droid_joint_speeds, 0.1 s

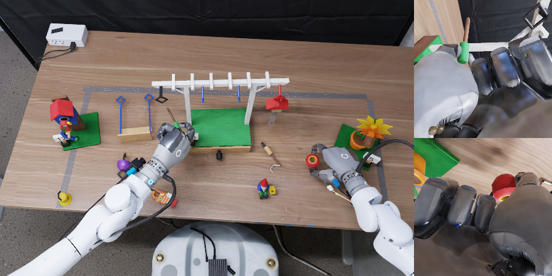R joints -87 -66 -3 -114 -23 -9 -2, 476 -292 59, 23 27 -94, -96 22 -17, 41, tips -49 -141 236, -47 -191 237, -20 -146 137, 1 -146 132, 19 -154 122. L joints 66 56 31 -121 121 13 -3, 523 140 161, 88 21 -43, 43 -75 50, 13, tips -30 158 229, -31 180 231, -8 146 136, 12 148 130, 31 153 121. Camera 26 25 1133, 43 2 -90, 5 -100 0

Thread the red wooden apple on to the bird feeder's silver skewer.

[0.14, -0.16, -0.28, -0.17, -0.60, -0.36, 0.04, 1.00, 0.000, 0.000, 0.000, 0.000, 0.000, 0.000, 0.000, 0.000, 0.000, 0.000, 0.000, 0.000, 0.000, 0.000, 0.000, 0.00, 0.00, 0.00, 0.00, 0.00, 0.00, 0.00, 1.00, 0.000, 0.000, 0.000, 0.000, 0.000, 0.000, 0.000, 0.000, 0.000, 0.000, 0.000, 0.000, 0.000, 0.000, 0.000]
